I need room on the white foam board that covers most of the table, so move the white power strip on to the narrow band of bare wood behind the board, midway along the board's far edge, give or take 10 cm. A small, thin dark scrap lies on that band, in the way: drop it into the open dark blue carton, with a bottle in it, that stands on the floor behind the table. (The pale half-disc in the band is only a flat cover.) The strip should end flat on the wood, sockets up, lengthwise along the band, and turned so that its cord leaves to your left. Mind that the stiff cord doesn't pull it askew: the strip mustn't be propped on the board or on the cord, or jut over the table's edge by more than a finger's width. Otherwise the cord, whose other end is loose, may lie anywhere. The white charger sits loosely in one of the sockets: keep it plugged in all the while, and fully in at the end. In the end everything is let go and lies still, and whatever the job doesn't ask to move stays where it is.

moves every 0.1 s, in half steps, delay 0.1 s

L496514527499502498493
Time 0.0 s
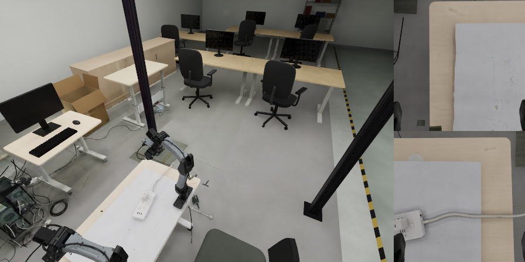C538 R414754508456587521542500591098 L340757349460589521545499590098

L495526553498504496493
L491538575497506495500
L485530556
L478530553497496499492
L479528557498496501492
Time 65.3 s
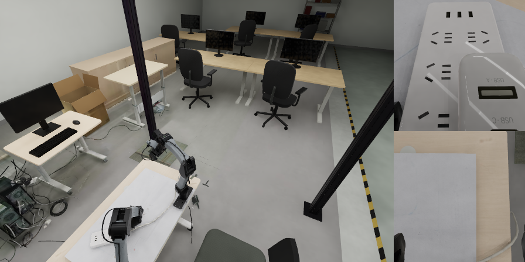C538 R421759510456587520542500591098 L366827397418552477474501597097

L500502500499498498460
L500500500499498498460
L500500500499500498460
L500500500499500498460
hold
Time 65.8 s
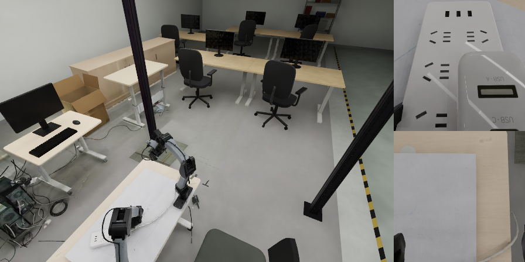C538 R421759510456587520542500591098 L366827397418552477474501597085

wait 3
L498482496
L495462496498502501490
L490442490497502504490
L482422484497504506490
L460418465495518507490
L439418446494530510490
L445434457492528511490
L438442474497534515490
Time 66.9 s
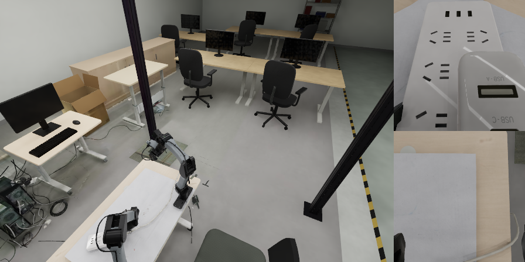C538 R421759510456587520542500591098 L363822389420556481478502598085

L431452485498538517490
L440454482497536520490
L428448475497534520490
L425448484499538519490
L437450493503534519490
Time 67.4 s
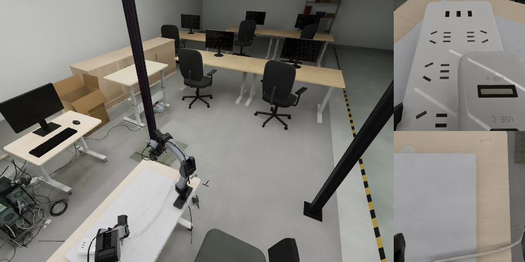C538 R421759510456587520542500591098 L354820378418557494496504600085

L431444494506534519490
L425442500510540519490
L433440507512536518490
L427436503514536522490
L422430511517544523490
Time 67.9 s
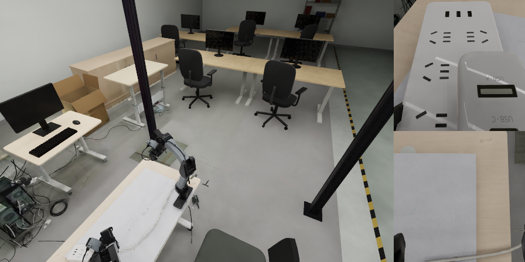C538 R421759510456587520542500591098 L344822367421561504511508599085

L423428514520540524490
L418424508519544526490
L415424512518550529490
L421426513518550529490
L415426507517550532490
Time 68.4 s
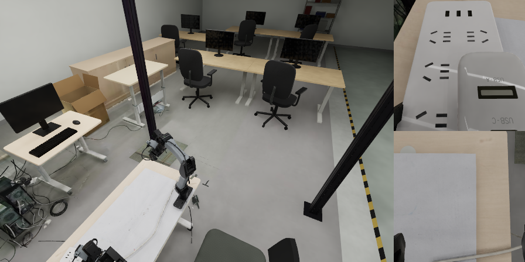C538 R421759510456587520542500591098 L334822358425564518525502597085

L412424509515556533490
L413420511514552534490
L410418506512554535490
L405416501511556537490
L408414502509554538490
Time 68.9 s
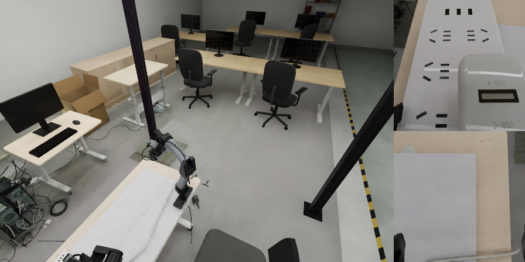C538 R421759510456587520542500591098 L324824350432565535541494591085

L402412499508556541490
L398408501507562542490
L404408504508558544490
L407406509506560549490
L414408517506566549490
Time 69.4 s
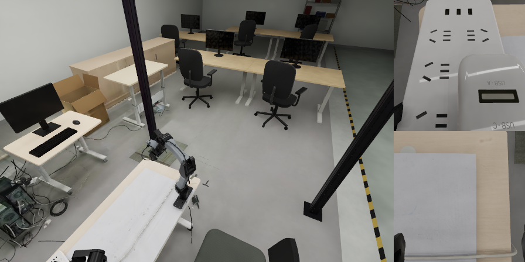C538 R421759510456587520542500591098 L311824344443565551558487580085

L414412526504572550490
L416412530507574551490
L431414540507574551490
L442420548510574547490
L455426556512572543490
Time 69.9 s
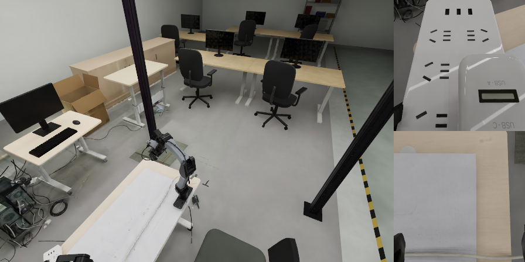C538 R421759510456587520542500591098 L298822346459561568582492557085

L462428564514572538490
L472430579517570536490
L480430593519568535490
L494430606523558535490
L501430611525548534490
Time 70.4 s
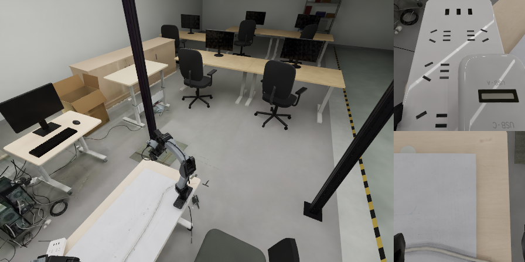C538 R421759510456587520542500591098 L291821355482561577597499523085

L502430613525540534490
L489428585524528532490
L483426582527524533490
L481426587528524535490
L481426599529526537490
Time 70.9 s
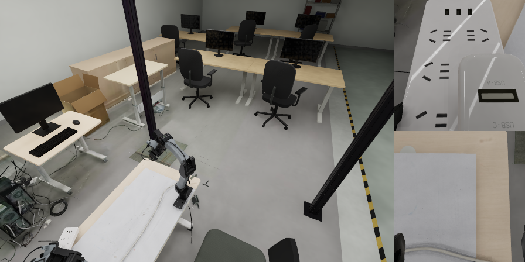C538 R421759510456587520542500591098 L296822371495560580600502504085

L479428587528522535490
L481426595527524533490
L482424596529524532490
L479424604529524532490
L477426583528520530490
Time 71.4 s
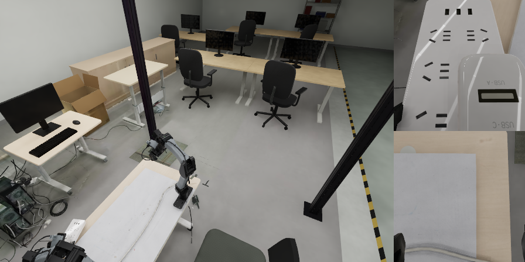C538 R421759510456587520542500591098 L298822385501559581599509492085

L482426589530522529490
L485428594530524529490
L485428606529526532490
L481426587530520529490
L487424593530520529490
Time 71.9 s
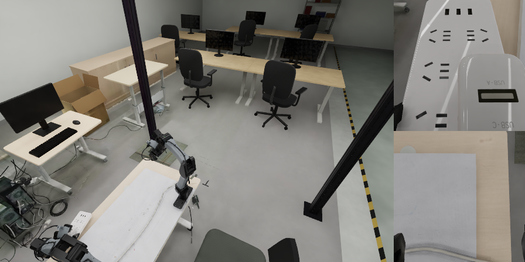C538 R421759510456587520542500591098 L299823399508558581597514481085

L488424595529520528490
L485426606530520529490
L479426584529516528490
L487426589529516528490
L488426595529514528490
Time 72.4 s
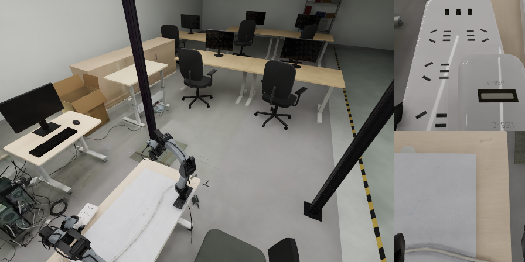C538 R421759510456587520542500591098 L303823414513557581594519472085

L486426608530514529490
L480424586530512529490
L483422591530514529490
L486422596531514529490
L487422610532516530490
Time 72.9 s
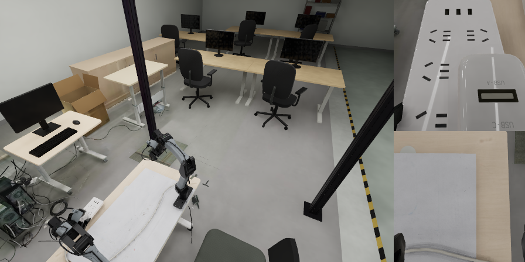C538 R421759510456587520542500591098 L305825427515556581592522467085

L484420588530512527490
L492418595530514527490
L493416601533516528490
L491414614534516529490
L488414591533514528490
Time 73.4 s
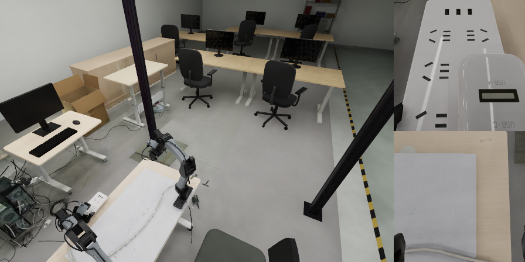C538 R421759510456587520542500591098 L307826440516556581589527463085

L496414593532514526490
L498414597532516526490
L493412601534516525490
L497414595531514524490
L506416590529516521490
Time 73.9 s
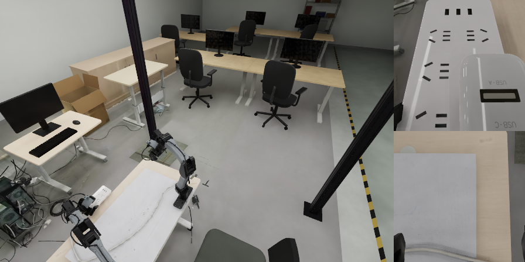C538 R421759510456587520542500591098 L308827455517554582585535459085

L505418568527512517490
L499420548526510515490
L496422527525508513490
L490420524528508514490
L505424518522508504490
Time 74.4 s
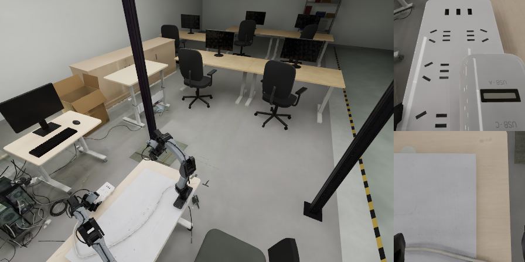C538 R421759510456587520542500591098 L311828463518554582583537457085

L520428512518510495490
L539428504512510484490
L555426497507512476490
L574426494503514469490
L593430491499516455490
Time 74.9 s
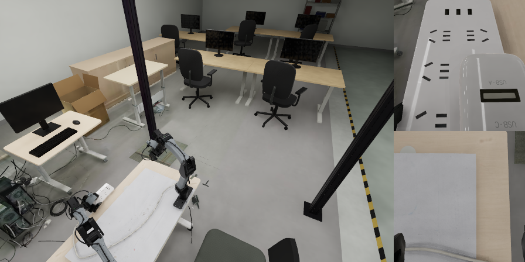C538 R421759510456587520542500591098 L310830461518555582585534459085

L604442487494516447490
L615456486491516441490
L619472488494520447490
L594470497501514463490
L550454505508508485490
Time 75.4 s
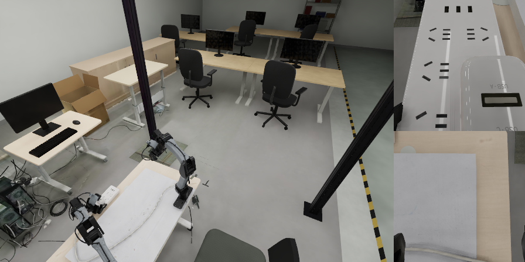C538 R421759510456587520542500591098 L324831457534557575590505456085

L528460505510506493490
L514466509511504499490
L514466509511504499490
L514474509510504497490
L514478509509504495490
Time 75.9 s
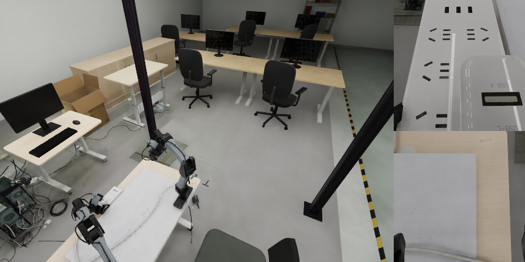C538 R421759510456587520542500591098 L328832456537557574589500455085

L514484509507504496490
L515490508506504494490
L515496508506504494490
L517500507505504493490
L517502507505504493490
L517502507505504493490
L517502507506504494490
L517502507505504493490
L517502507505504493490
L517502507503504494490
L517502507503504494490
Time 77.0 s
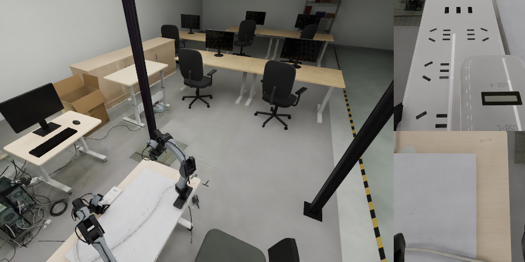C538 R421759510456587520542500591098 L328832456537556574589500455085

L517502507503504494490
L517502507503504494490
L517502507503504494490
L517502507503504494490
L517502507503504494490
L515502506503504494490
L514502504503502494490
L511502503503502496490
L509502500
L508502498
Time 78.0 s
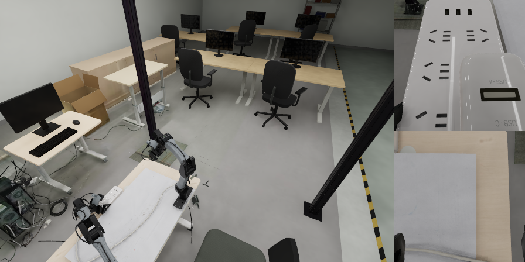C538 R421759510456587520542500591098 L329832457538554575589501455085

L508502498
L505502497
L505502497
L505502497
L505502497
L504502495
L504502495
L504502495
L504500498
L500500500
L498498501496500497514
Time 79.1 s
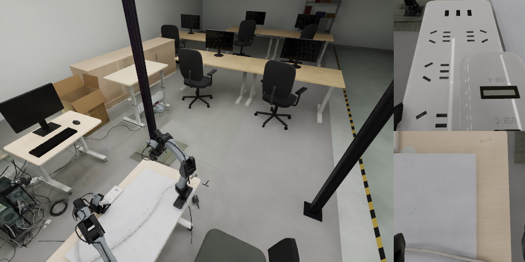C538 R421759510456587520542500591098 L329832457538553575589501454085

L498498501497500499513
L498498501499500498512
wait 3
L497490499501500502500
L496478500
L496480500
L496480500
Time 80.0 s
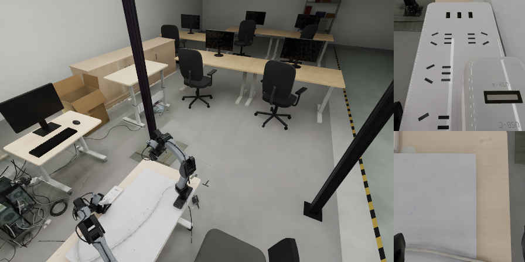C538 R421759510456587520542500591098 L329831457539553575589500454096

L495480503
L494480501
L494482501
L490482503504500507500
L482480505507498508500
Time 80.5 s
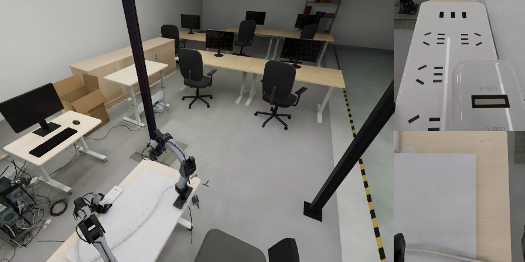C538 R421759510456587520542500591098 L331831457541554574589496454097

L481480503507498508500
L481480503507498508500
L481480503507498508500
L481480503507498508500
L481480503507498508500
L481480503507498508500
L478456501507498508500
L476432497507500508500
L477408494507500508500
L471390488507500508500
L476378468501496506500
L479362452499494507500
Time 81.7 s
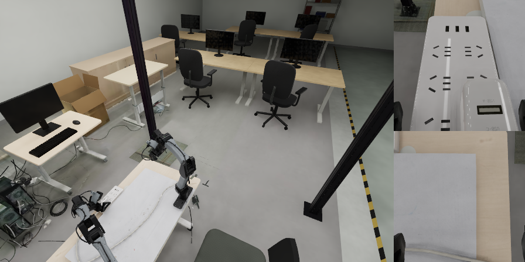C538 R421759510456587520542500591098 L329824457541554574589497454097

L488348431496492509500
L495346419494492510500
L512388409490488510500
L527436406487484509500
L535474409487482509500
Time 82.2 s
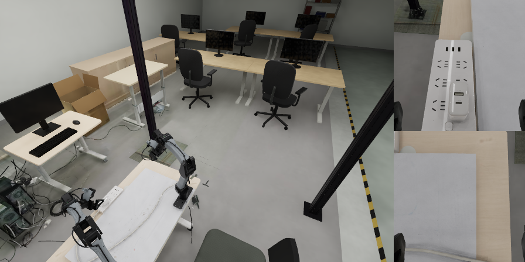C538 R421759510456587520542500591098 L330801444537556574591495458097

L527488424491482514500
L515490435496480518500
L505488445497480520500
L499486455500482521500
L494482467502484520500
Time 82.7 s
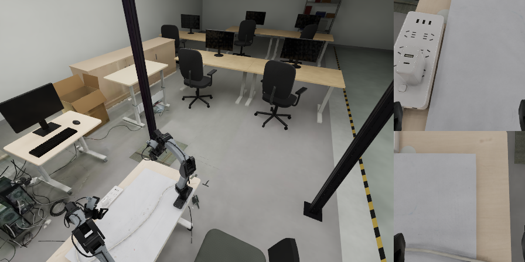C538 R421759510456587520542500591098 L341803429532562571593491466097

L492484473501486518500
L489484476501488515500
L487484480501488515500
L487484480500490513500
L488484482500490513500
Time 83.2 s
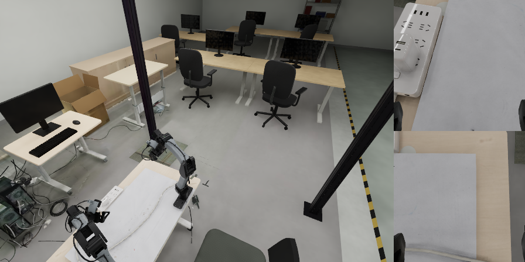C538 R421759510456587520542500591098 L345804424528563572595493470097

L486482483500490513500
L488484482499490512500
L487482484499490512500
L483482489499492512500
L482480492501492511500
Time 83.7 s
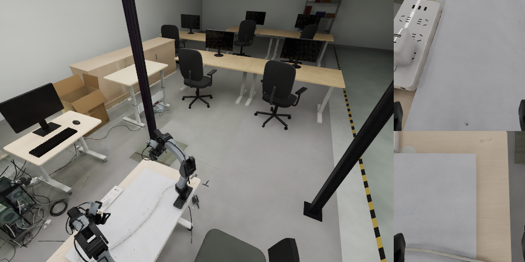C538 R421759510456587520542500591098 L346804421526564572596494472097

L480480493502494512500
L480482493501494511500
L481482494501494511500
L483480493501494511500
L483480493501494511500
L483480493501494511500
L483480493501494511500
L483480493501494511500
